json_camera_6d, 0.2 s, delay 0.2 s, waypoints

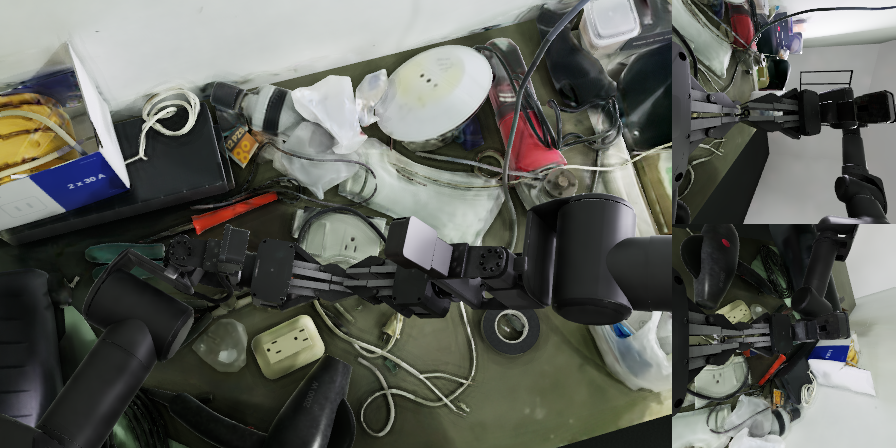R 30 70 1038, -76 6 65, 22 -91 34, 11. L 15 81 1072, 98 17 3, -16 95 -28, 5. Camera 1199, 0 -26 -96
{"right": {"position": [0.030, 0.070, 1.038], "rotation": [-0.613, -0.402, -0.680, 0.218, -0.913, 0.344], "gripper": 0.011}, "left": {"position": [0.015, 0.081, 1.072], "rotation": [0.078, -0.269, -0.960, -0.156, 0.948, -0.278], "gripper": 0.005}}

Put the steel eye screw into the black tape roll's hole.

{"right": {"position": [0.030, 0.071, 1.038], "rotation": [-0.608, -0.400, -0.685, 0.218, -0.914, 0.341], "gripper": 0.003}, "left": {"position": [0.013, 0.081, 1.072], "rotation": [0.079, -0.272, -0.959, -0.150, 0.948, -0.281], "gripper": 0.016}}
